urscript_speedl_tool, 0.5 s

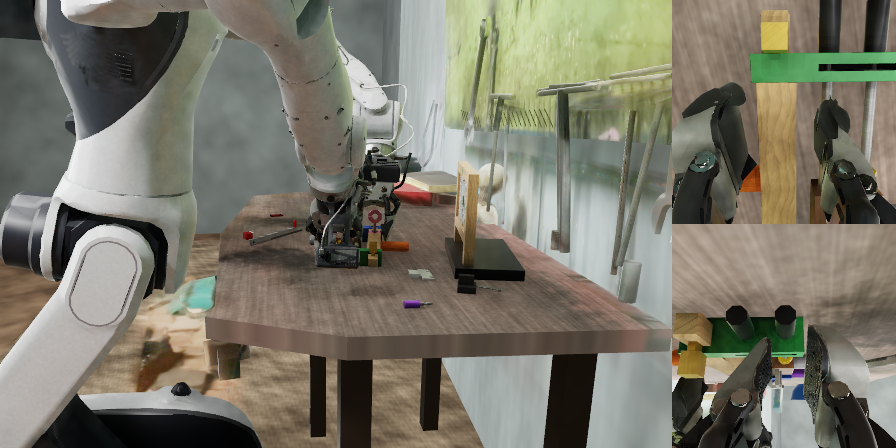R -2 296 1004, 2 87 50, -100 -1 6, 20. L 71 286 1076, -4 87 -50, -100 -1 8, 38. Camera 336, 0 24 97, 100 0 0

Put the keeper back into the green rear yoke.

speedl(in_tool([0.022, -0.046, -0.122, 0.06, 0.15, -1.28]), a=5) # right
rq_move(215) # right
speedl(in_tool([-0.065, 0.026, -0.120, 0.00, 0.00, 0.00]), a=5) # left
rq_move(172) # left
